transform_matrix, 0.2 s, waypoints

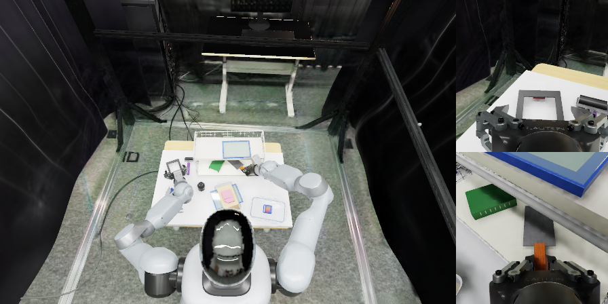R 679 -95 24, 46 41 -78, 66 -75 0, 18. L 679 331 38, 80 35 -48, 40 -92 -1, 101. Camera -140 5 1406, 57 0 -82, 1 -100 1
right matrix: 0.592 0.659 0.464 0.679 0.515 -0.752 0.411 -0.095 0.620 -0.004 -0.785 0.024; gripper: 0.018
left matrix: 0.447 0.397 0.802 0.679 0.188 -0.918 0.350 0.331 0.875 -0.006 -0.484 0.038; gripper: 0.101

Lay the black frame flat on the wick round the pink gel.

right matrix: 0.597 0.660 0.456 0.680 0.515 -0.752 0.412 -0.093 0.615 -0.011 -0.789 0.024; gripper: 0.033
left matrix: 0.446 0.398 0.802 0.679 0.188 -0.917 0.351 0.331 0.875 -0.006 -0.484 0.038
